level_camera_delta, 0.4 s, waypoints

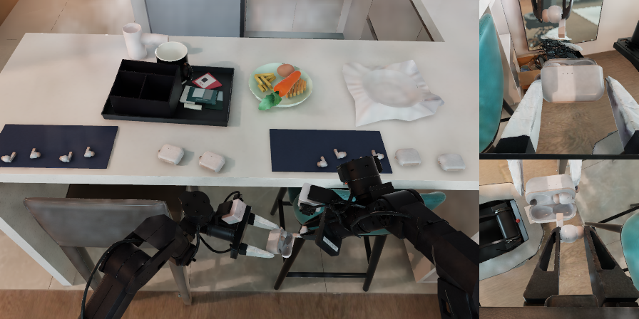R 157 691 345, -56 80 20, 36 1 93, 23. L 89 743 347, 96 2 -27, -27 0 -96, 60. Camera 751, 2 79 61, 100 -2 0

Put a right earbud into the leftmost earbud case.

R488509484498494496477 L500500500500500500460
